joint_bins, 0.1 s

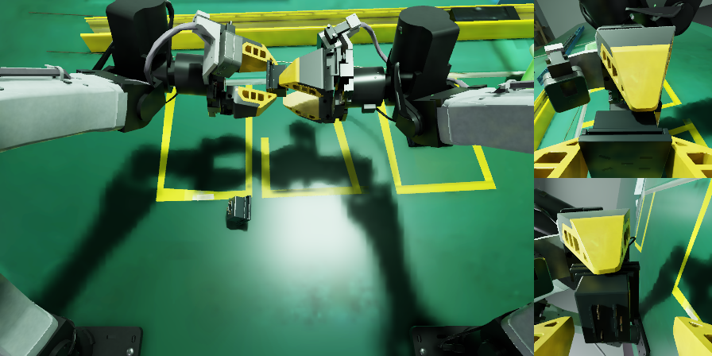R joints 19 108 57 33 -67 62, 361 -20 177, 4 99 -11, 20 -12 -97, 62. L joints -20 110 64 28 70 31, 370 10 187, -1 -99 -12, -97 3 -23, 44. Camera 52 13 563, 39 0 -92, 0 -100 0

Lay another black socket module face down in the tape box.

128 128 128 127 128 127 169 128 128 128 128 128 128 0
